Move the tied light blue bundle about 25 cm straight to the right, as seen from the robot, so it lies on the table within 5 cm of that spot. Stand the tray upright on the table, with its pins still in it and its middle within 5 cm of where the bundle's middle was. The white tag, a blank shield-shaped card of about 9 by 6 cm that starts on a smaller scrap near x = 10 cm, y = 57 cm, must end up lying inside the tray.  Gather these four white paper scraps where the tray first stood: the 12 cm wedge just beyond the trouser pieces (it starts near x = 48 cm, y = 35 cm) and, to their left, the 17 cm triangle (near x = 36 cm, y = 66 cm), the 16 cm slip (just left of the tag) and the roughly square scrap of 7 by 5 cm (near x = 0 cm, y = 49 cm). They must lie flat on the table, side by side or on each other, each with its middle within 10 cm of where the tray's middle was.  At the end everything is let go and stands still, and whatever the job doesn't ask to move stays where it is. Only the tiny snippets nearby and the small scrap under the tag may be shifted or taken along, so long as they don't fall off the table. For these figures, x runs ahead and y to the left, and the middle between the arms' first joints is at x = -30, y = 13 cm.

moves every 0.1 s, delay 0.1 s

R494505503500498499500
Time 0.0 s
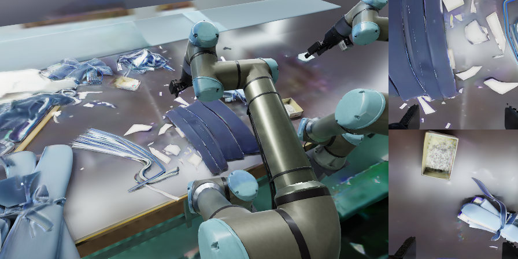C547 R652623491478589540410497457087 L490622413481589541409500458088

R488510506499495498500
R473523515498489496500
R462532521497484494500
R450541526496480492500
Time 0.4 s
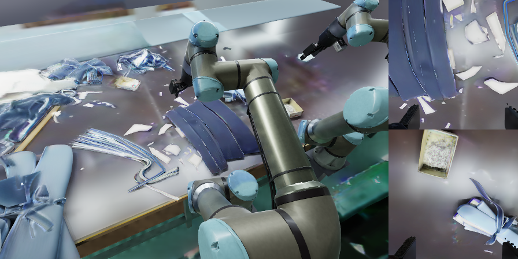C547 R645628494477590536414499449087 L490622413481589541409500458088

R448542527496478491500
R446544529496478491500
R447543530496477492500
R447543530496478492500
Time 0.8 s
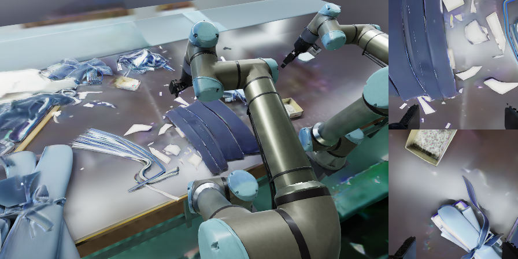C547 R626643504479594525431504427087 L490622413481589541409500458088

R447543529496478492500
R446543529496478491500
R446543529496477491500
R446543530496477491500
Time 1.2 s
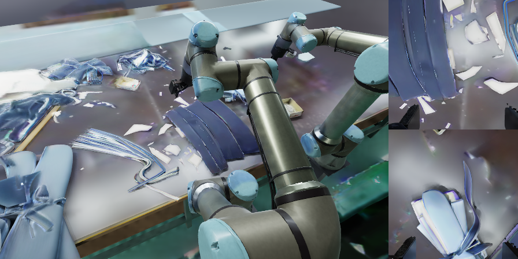C547 R607660515483598514455505411087 L490622413481589541409500458088

R447543530497478492500
R447544530497478492500
R447544529496478492500
R449542528496479492500
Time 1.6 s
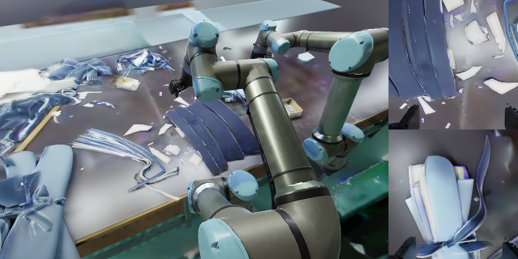C547 R587676526491599506483504402087 L490622413481589541409500458088

R452539526496480492500
R466529519498485494500
R476520513498490496500
R490509505499496498500
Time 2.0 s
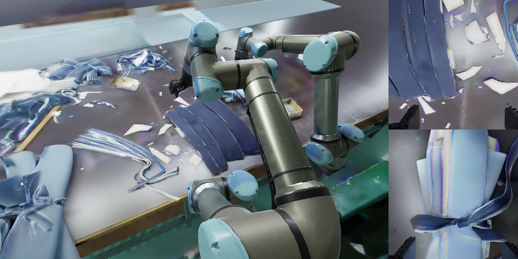C547 R572688535499600500506500400087 L490622413481589541409500458088

R495504503
hold
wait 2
R500507500
R500514500
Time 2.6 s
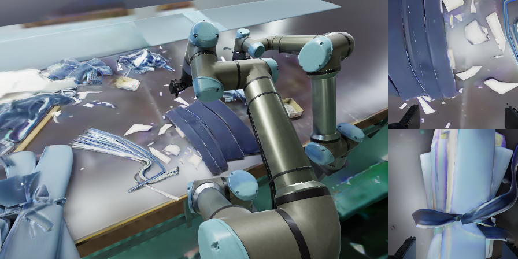C547 R570690536500600500509500400087 L490622413481589541409500458088

R501530500
R501542500
R501545499
R501540500
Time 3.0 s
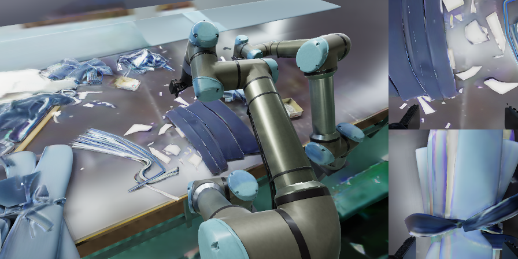C547 R570701536500600500509500400087 L490622413481589541409500458088

R501531500
R500526500
R500522500
R501522500
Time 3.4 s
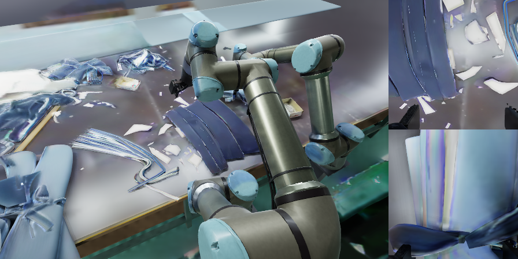C547 R570712536500600500509500400087 L490622413481589541409500458088

R501521499
R501518499
R500511500
R501505500
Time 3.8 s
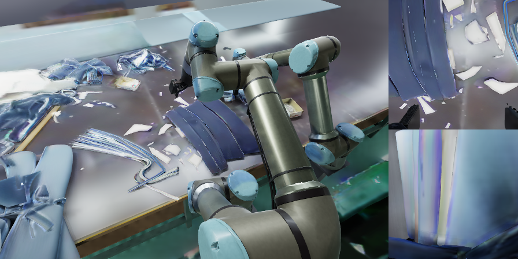C547 R570718536500600500509500400087 L490622413481589541409500458088

R500501500
hold
hold
R501500500500500500460
R500500500500500500460
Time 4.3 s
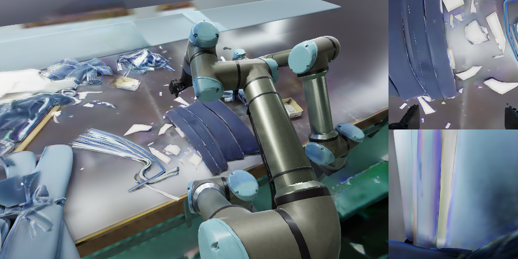C547 R570719536500600500509500400087 L490622413481589541409500458088

R500500500500500500460
R500501499500500500460
R501501499500500500460
R501501499500500500460
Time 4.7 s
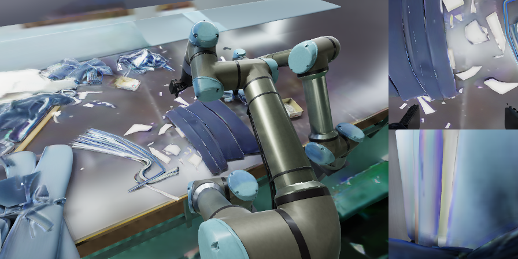C547 R570719536500600500509500400077 L490622413481589541409500458088

R501495499
R501489499
R501476499
R500465501
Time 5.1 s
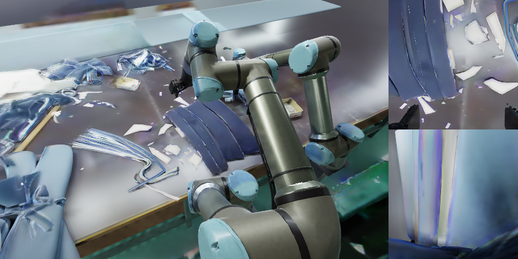C547 R570717535501600499509499400077 L490622413481589541409500458088

R504459503
R508460505
R509469506
R507477505
